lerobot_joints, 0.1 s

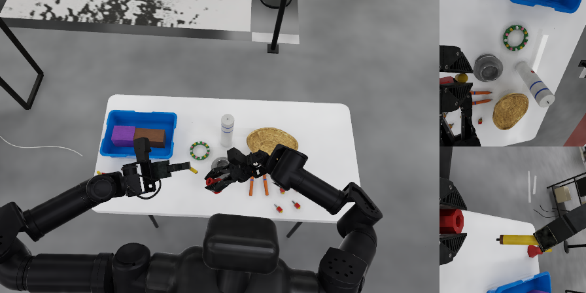R joints -51 -36 65 -108 -39 40 48, 356 97 188, -22 76 -61, 97 17 -15, 33. L joints 125 81 116 -141 141 18 29, 381 183 282, 46 -50 -73, -1 -83 56, 14. Camera -26 35 1298, 44 3 -90, 9 -100 1
{"right_j1.pos": -51.1, "right_j2.pos": -36.5, "right_j3.pos": 64.6, "right_j4.pos": -107.8, "right_j5.pos": -39.1, "right_j6.pos": 39.7, "right_j7.pos": 48.2, "right_grip.pos": 31, "left_j1.pos": 125.2, "left_j2.pos": 81.5, "left_j3.pos": 116.3, "left_j4.pos": -141.4, "left_j5.pos": 141.2, "left_j6.pos": 18.3, "left_j7.pos": 28.6, "left_grip.pos": 13}

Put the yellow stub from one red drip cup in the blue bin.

{"right_j1.pos": -51.1, "right_j2.pos": -36.5, "right_j3.pos": 64.6, "right_j4.pos": -107.8, "right_j5.pos": -39.1, "right_j6.pos": 39.7, "right_j7.pos": 48.2, "right_grip.pos": 17, "left_j1.pos": 123.7, "left_j2.pos": 86.2, "left_j3.pos": 119.7, "left_j4.pos": -134.5, "left_j5.pos": 143.9, "left_j6.pos": 24.2, "left_j7.pos": 36.3, "left_grip.pos": 0}
